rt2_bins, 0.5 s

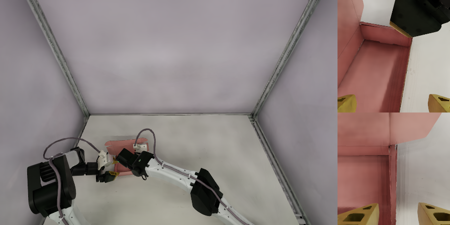R 355 158 65, 58 2 -81, 10 -99 4, 32. L 322 289 76, 27 -82 -50, -95 -32 1, 59. Camera -73 42 861, 70 -2 -71, -1 -100 1

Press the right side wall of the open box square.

0 125 117 139 135 123 160 166 118 140 141 131 129 144 90
